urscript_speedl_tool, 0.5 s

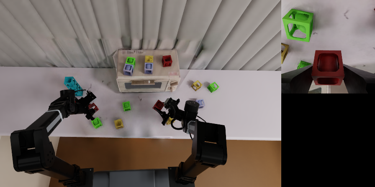R 106 837 294, -78 38 50, -58 -10 -81, 45. L -274 862 294, 36 87 32, -69 1 72, 44. Camera 960, 0 91 41, 100 0 0

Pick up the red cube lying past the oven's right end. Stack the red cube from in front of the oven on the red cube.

speedl(in_tool([-0.041, 0.093, 0.100, -0.06, -0.04, 0.00]), a=5) # right
rq_move(180) # right
speedl(in_tool([0.048, 0.106, -0.027, -0.31, -0.01, -0.54]), a=5) # left
rq_move(181) # left
